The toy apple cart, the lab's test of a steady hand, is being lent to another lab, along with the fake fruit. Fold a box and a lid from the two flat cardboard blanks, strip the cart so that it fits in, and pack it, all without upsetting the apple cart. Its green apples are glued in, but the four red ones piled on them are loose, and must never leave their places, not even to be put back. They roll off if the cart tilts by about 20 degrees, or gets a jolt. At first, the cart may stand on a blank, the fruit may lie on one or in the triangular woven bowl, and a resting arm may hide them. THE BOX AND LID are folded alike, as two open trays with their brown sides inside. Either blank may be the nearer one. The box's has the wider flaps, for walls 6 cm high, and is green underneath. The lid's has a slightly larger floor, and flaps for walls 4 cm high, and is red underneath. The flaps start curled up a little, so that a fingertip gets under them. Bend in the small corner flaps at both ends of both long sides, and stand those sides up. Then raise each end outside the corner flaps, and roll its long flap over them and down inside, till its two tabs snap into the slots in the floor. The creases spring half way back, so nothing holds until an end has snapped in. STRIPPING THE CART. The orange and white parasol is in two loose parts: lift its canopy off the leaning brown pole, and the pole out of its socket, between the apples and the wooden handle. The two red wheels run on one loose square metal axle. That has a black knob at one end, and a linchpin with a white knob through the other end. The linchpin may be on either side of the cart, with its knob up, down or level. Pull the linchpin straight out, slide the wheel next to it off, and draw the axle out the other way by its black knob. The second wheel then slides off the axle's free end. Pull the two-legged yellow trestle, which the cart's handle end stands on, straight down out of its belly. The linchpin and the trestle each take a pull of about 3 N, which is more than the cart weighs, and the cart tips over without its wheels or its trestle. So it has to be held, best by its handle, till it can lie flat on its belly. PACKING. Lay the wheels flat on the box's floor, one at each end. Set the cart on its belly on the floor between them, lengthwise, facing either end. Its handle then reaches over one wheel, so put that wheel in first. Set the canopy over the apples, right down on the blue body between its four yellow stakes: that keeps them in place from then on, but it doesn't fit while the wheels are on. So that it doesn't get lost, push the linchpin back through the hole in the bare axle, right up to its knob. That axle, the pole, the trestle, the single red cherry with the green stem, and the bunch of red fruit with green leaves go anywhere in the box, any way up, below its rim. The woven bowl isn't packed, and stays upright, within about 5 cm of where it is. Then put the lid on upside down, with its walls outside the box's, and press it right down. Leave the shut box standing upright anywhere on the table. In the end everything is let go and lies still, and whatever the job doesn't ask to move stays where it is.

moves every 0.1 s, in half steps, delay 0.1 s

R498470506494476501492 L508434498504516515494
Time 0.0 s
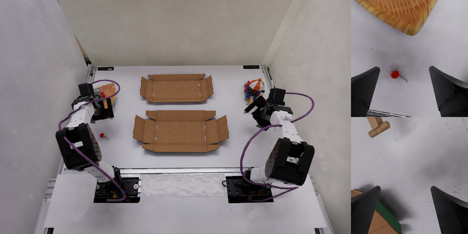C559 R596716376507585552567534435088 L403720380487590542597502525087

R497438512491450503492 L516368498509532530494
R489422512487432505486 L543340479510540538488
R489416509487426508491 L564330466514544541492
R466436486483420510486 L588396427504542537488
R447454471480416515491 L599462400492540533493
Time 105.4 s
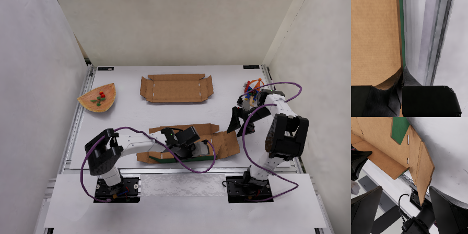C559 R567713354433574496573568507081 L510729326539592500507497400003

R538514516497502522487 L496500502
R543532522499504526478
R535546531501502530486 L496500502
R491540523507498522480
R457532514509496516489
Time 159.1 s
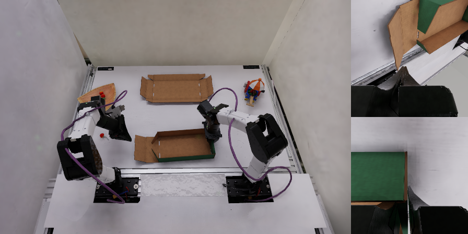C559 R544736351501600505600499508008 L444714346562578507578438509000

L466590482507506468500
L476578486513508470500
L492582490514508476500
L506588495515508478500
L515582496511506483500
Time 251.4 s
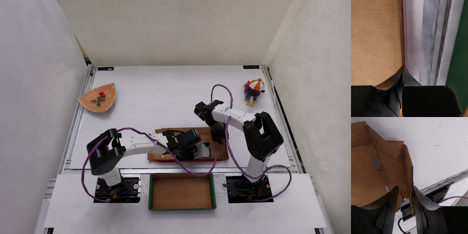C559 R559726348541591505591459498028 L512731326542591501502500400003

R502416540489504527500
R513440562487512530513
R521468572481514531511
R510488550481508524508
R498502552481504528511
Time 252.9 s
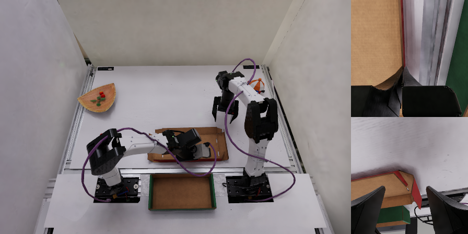C559 R560721375502599490597495477072 L512731326542591501502500400003

R491530513496506519500
R492528512495506518500
R495526511496506517500
R496518509495504514500
R497514508497504512500
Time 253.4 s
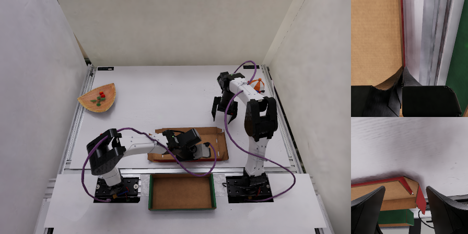C559 R559725377497599489597500475072 L512731326542591501502500400003

R498510503496502509500
R499508504497502508500
R501508498495500504500
R506508492493500500500
R506508492493500500500
R504508493493500503500
R503508495493500503500
R502508494493500503500
R502508494493500503500
R503508495493500503500
R502508494493500503500
R503508495493500503500
R503508495493500503500
R502506494493500503500
R502508494493500503500
R503508495493500503500
R502508494493500503500
R502508494493500503500
R502508494493500503500
R503506495493500503500
R503508495493500503500
R502506494495500504500
R502504497
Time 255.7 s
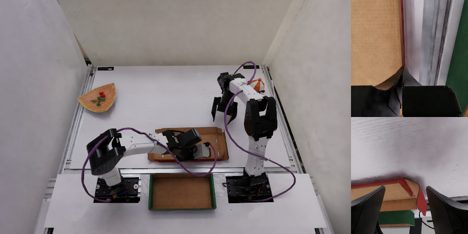C559 R559726377497599488597500474072 L512731326542591501502500400003

R502502497
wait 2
R503522499498500503500
R503542502502500504500
R503558499
R502566501
R497532498507498514500
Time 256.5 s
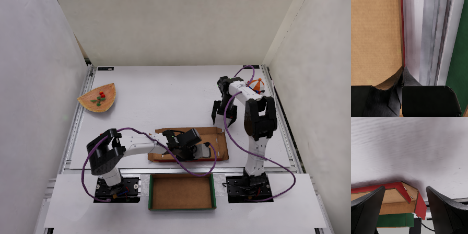C559 R559732374497599486597499474072 L512731326542591501502500400003

R494502491509498523500
R493484488507500532500
R493468488510500538500
R492460487514498541500
R489462480516494545500
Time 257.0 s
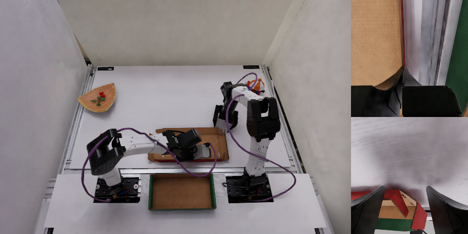C559 R560735371487598486596508472072 L513731326542591500501500400003

R485466473515494539500 L496500502
R481470468512496535500 L497500505
R476474467510496521500 L497500505
R474480468509496511500 L496500507
R476482471507496504500 L497500508502494501499
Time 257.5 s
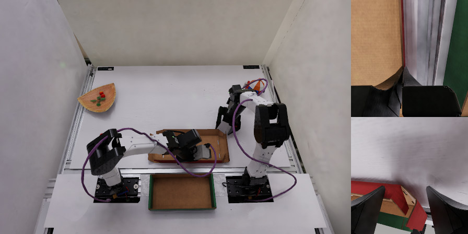C559 R560733366474596494593524471072 L513731324542591498499498400003

R479482478505498503500 L499500509502494501499
R480484484502496504500 L499500512502494501499
R485484487501496506500 L500498510503494499499
R486484488500496507500 L502498511503494499499
R488488482497496505500 L502498511503494499499
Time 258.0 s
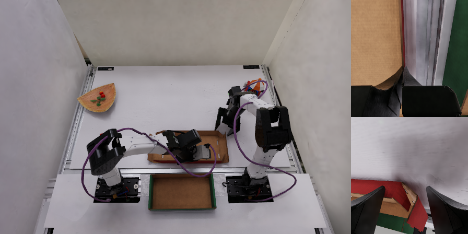C559 R559733365474597497593524471072 L512731324542591498499498400003

R489494478494496505500 L502498511503494499499
R488498475489496505500 L502498511503494499499
R490502472487496505500 L502498511503494499499
R490502472487496505500 L502498511503494499499
R489502470487496505500 L502498511503494499499
R490502472487496505500 L502498511
R490502472487496505500 L500500510
R490502472487494505500 L500500510
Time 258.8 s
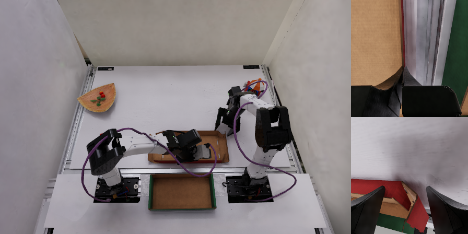C559 R559733365474597497593523470072 L513731324542591498501497400003

R490502472487494505500 L498502511
R490500472488494504500 L499502509
R490500472488494504500 L499502509
R490500472488494504500 L499502509
R490500472487494505500 L499502509
R490500472487494505500 L499502509
R490500472488496504500 L499502509
R492500473488496504500 L499502509
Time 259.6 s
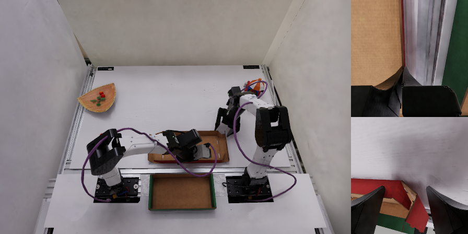C559 R559734365474596496593524470072 L513731324542591498501498400003

R492500473488496504500 L500502507
R492500473488496504500 L500502507
R492500473488496504500 L500502507
R492500473488496504500 L500502507
R492500473488496504500 L500502507
R492500476491496503500 L500500507
R495500479491496503500 L501500506
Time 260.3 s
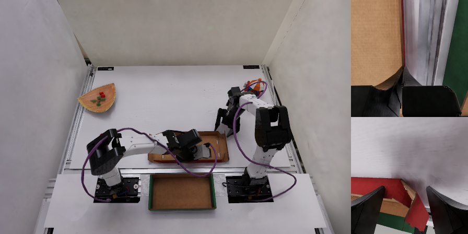C559 R558734363474596493593523470072 L513731325542591499502499400003

R496498485493496503500 L501502503
R496498485494496501500
R497498486496496502500
R497498486496496502500
R497498486496496502500
R497498486496496502500
R497498486496496502500
R497498486496496502500
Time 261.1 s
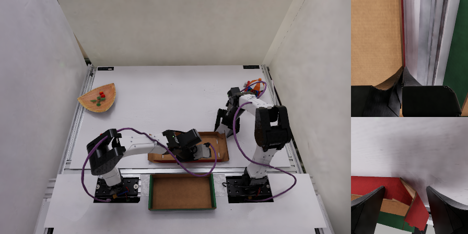C559 R558734363473596493593524470072 L513731325542591499502499400003

R496498488
R498498489
R498496492
R498496492
R499496494
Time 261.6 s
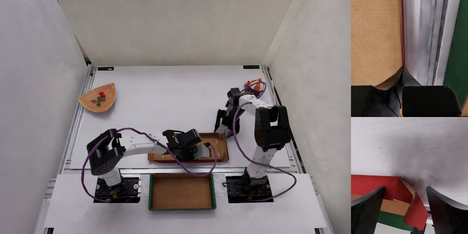C559 R558734362473596492593524471072 L513731325542591499502499400003

R499496494
R499496494
R499496494
R499496494
R499496494
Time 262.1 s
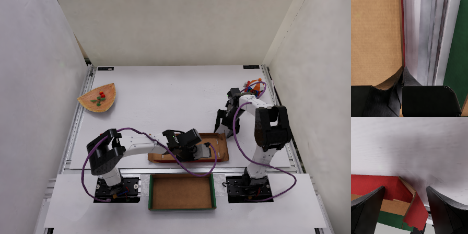C559 R558734362473596492593524471072 L512731325542591500502499400003

R499496494
R499496494
R498496496
R499498497
R499498497
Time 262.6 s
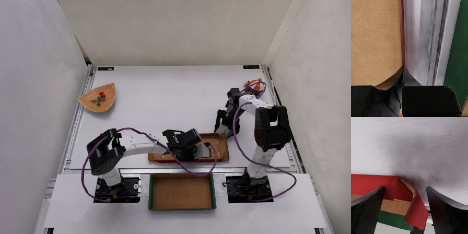C559 R558734362473596492593524471072 L513731325542591500502499400003

R499496497
R499496497
R485496497497500483500
R472494498494500467500
R458488501497500452500
R454484507500504450500
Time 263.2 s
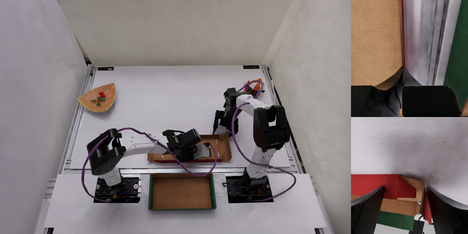C559 R556733362484598491596513476073 L512731325541591499503498400003

R463490501500508461500 L506496502
R458496498501512477500 L506496502
R455500496501512488500 L508496503502504497499
R451500493499510494500 L508496503502504497499
R447502493496510502500 L508496503502506497499
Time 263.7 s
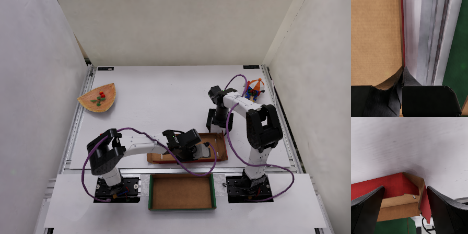C559 R553731363506600496597493476073 L512731325541591499504498400003

R444504493494508508500 L508496503502506497499
R440506493494510513500 L508496503502504497499
R434508494493510517500 L508496503502504497499
R434508494493510517500 L508496503502504497499
R436510495494510520500 L508496503502506497499
